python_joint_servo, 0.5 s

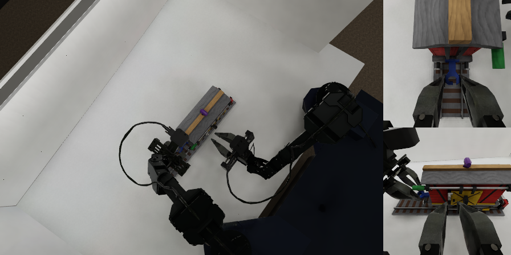R joints 80 29 35 -86 67 151, 240 30 114, 93 -2 -37, -3 -100 -1, 17. L joints -10 21 34 -49 41 122, 327 134 59, -2 -50 -87, -100 4 0, 27. Camera 177 251 1280, 13 -17 -98, -80 -60 0
right.servo_j([1.401, 0.508, 0.605, -1.493, 1.175, 2.642])
right.gripper.move(0.017)
left.servo_j([-0.172, 0.374, 0.595, -0.847, 0.716, 2.121])
left.gripper.move(0.027)

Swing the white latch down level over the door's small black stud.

right.servo_j([1.428, 0.659, 0.521, -1.567, 1.370, 2.738])
right.gripper.move(0.016)
left.gripper.move(0.000)
